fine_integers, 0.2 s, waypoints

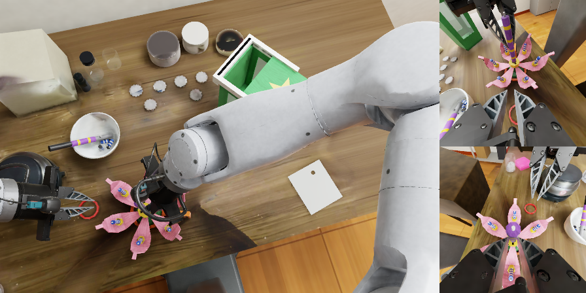R 263 66 119, -10 56 -82, 99 17 0, 13. L 301 183 103, -10 -65 -75, -94 32 -15, 12. Camera 142 -34 870, 26 -11 -96, -27 -96 4
26334,6610,11941,-16912,-20098,-5325,1253,30092,18334,10321,14335,-21182,7073,1196

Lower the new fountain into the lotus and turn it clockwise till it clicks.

26686,6480,12110,-16842,-20227,-5245,2966,30250,18967,9849,15293,-22080,5739,2758
